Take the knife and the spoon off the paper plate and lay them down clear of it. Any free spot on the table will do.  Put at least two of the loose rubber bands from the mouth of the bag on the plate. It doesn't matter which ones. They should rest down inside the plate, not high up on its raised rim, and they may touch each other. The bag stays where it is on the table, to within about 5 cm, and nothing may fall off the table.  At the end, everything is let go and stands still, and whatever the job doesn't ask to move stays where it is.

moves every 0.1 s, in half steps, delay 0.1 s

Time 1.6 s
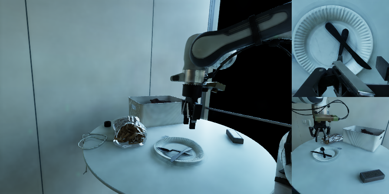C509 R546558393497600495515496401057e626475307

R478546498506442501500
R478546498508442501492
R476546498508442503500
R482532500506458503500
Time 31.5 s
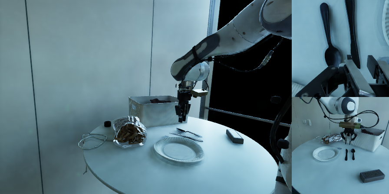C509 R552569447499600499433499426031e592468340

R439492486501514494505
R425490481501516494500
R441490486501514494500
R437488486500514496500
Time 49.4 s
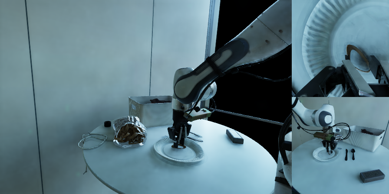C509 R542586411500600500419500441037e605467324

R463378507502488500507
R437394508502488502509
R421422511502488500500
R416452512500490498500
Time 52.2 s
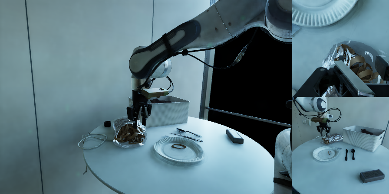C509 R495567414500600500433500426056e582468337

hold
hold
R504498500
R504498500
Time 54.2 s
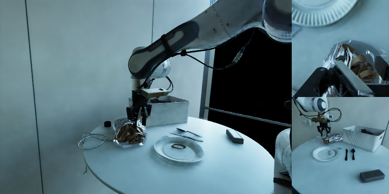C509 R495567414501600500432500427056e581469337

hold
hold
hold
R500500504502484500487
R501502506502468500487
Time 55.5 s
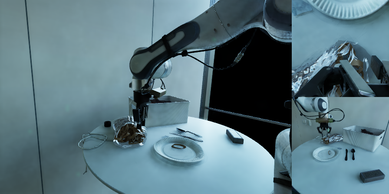C509 R497567415501600499471500404043e582468337

R500514518502450502500
R500520520502458502500
R498542520502470504500
R496566520502482504500
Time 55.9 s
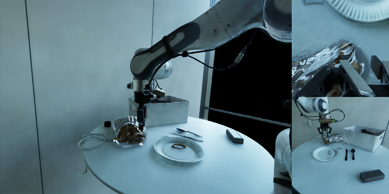C509 R498569415501600499493499400043e582469338

R494586518502490502500
R492598517502492502500
R490574517502494502500
R490546517
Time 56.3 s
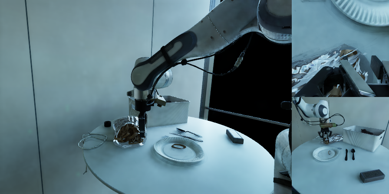C509 R499579415501600500497500400043e580469339

R488520517
R488508517502496504500
R490504517500496504500
R491506513
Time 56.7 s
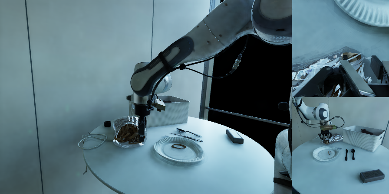C509 R499582416501600500498500400043e578470340

R493506509500498502460
R491504507500498500460
R492502503500500500461
R492500501500500500470
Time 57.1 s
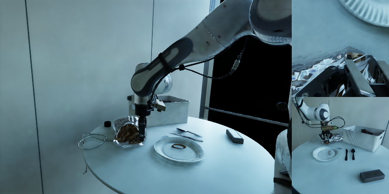C509 R499583417500600500499500400026e578470341

R494498499500500500480
R498498500500500500484
R500498498500500500484
R502500498500500500484
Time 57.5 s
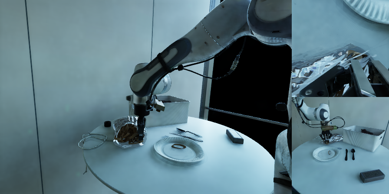C509 R497583418500600501499501400017e577470341

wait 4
R502484498
R502468498
R502418498
R505374494
R509388493
R513420491
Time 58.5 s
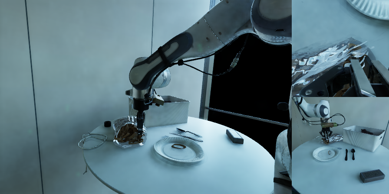C509 R496574419498600501499501400017e578470340

R517462490
R517490492
R515498491499500494490
R515498493499500494490
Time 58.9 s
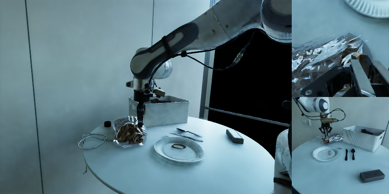C509 R496567418497600501499501400017e581469338

R513496495
R508496499
R506494501
R502494500
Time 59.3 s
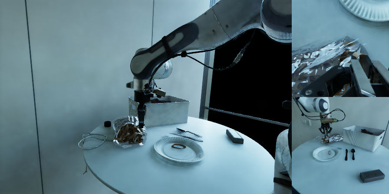C509 R497568417499600500500500400016e581469338

R502494500
R500496500
hold
hold
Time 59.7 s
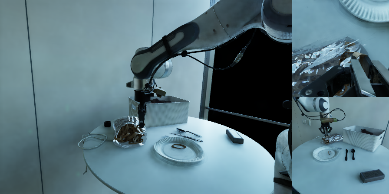C509 R498567418500600500500500400016e582469338

hold
hold
R527506487
R553510473
R561512468
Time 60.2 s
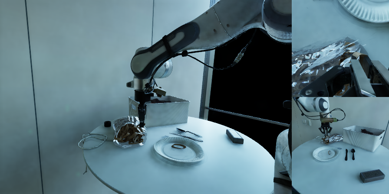C509 R499567417500600500499500400016e583468337

R576514457
R583514452
R589518448
R570516456501500506490
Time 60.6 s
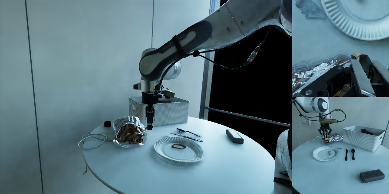C509 R509568412503600499499499400016e589467333

R570516458503500508490
R572518459503500508490
R581522455503498508490
R564520464503498508490
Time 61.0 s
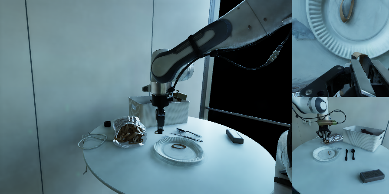C509 R521570406503600498498499400016e599467327

R562530464505498509490
R560540465505496509490
R560546465503496508490
R547542472503498510490
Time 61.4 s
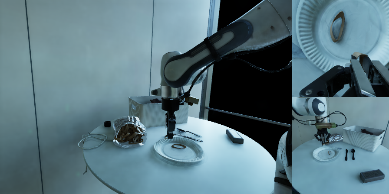C509 R531573401504600499498499400016e607467321

R530544483503496510490
R515544491503496510490
R506544497503494508490
R502542498503494508490
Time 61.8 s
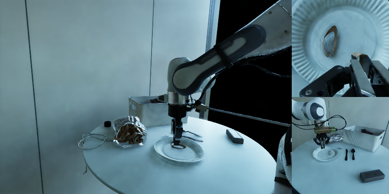C509 R536579398503600499497499400016e611468318

R500538502503494508490
R498534504503496508490
R499532506501496506490
R499532506501496506490
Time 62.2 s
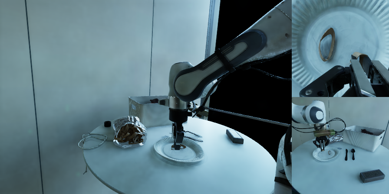C509 R537583397502600500497500400016e611468318

R497532508501496506490
R497530510501496506490
R497524510501496506490
R497520510502496504490
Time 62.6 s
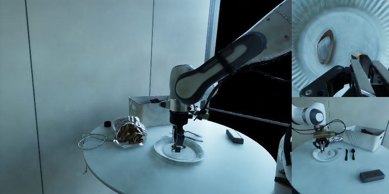C509 R537585396502600499497499400016e610468318

R495516510502494504490
R495514510502494504490
R495514510501496506490
R495514508502496504490
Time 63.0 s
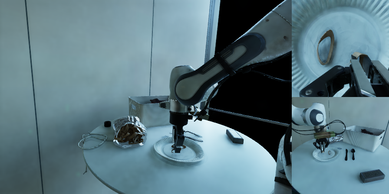C509 R537586397501600500498500400016e610468319

R497510506
R498506502
hold
hold
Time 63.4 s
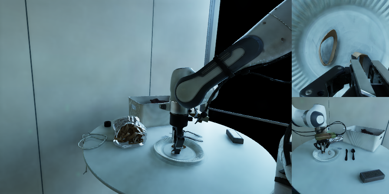C509 R537587398500600500499500400016e609468320

hold
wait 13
R498498498500500500522
R500498498500502500522
R500498500500502500522
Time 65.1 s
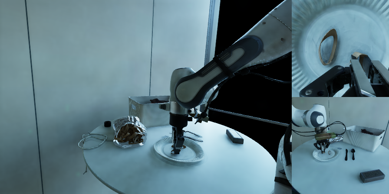C509 R537588398500600500499500400021e609468320

R500498500500502500513
hold
hold
hold
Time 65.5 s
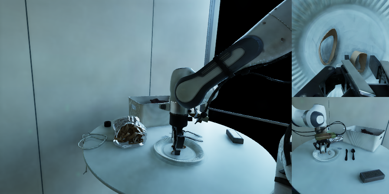C509 R537587398500600501499501400039e609468320

hold
hold
hold
hold
hold
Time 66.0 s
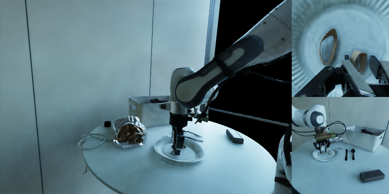C509 R537587398500600501499501400039e610468319

R500464500
R500430500
R499386512
R496358522
R493344533
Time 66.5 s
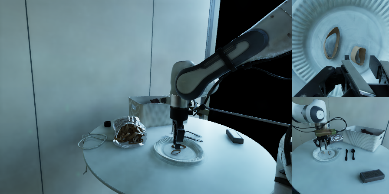C509 R537578399500600501498501400039e612469317

R490344539
R491394529
R493442515496494498500
R494484503494494495500
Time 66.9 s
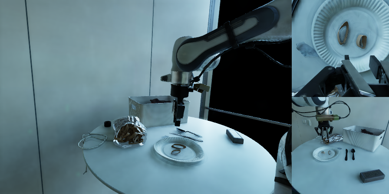C509 R536557405498600503496503400039e616470314

R496502500494494495500
R496504500494494495500
R496504500494494495500
R494502501496494496500
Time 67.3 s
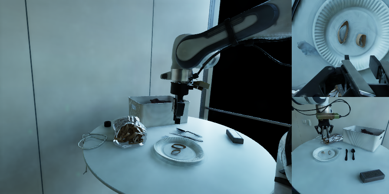C509 R536556405498600502497502400039e616470315

R496500504
R496500504
hold
hold
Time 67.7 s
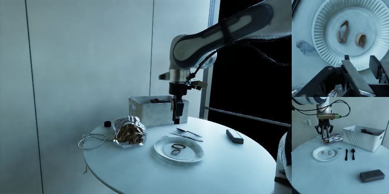C509 R535556405500600500499500400039e614469316

hold
hold
hold
hold
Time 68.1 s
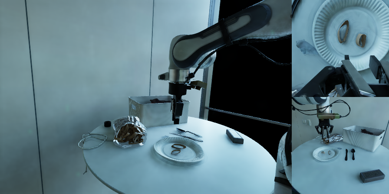C509 R535556405500600500499500400039e613469316

hold
hold
hold
hold
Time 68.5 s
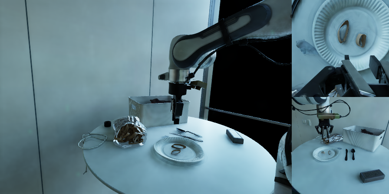C509 R535556405500600500499500400039e613469316

hold
hold
hold
hold
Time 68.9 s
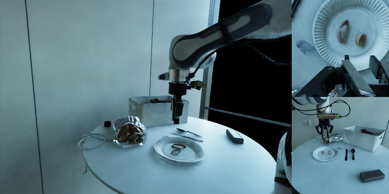C509 R535556405500600500499500400039e613469316

hold
hold
hold
R502502498
done
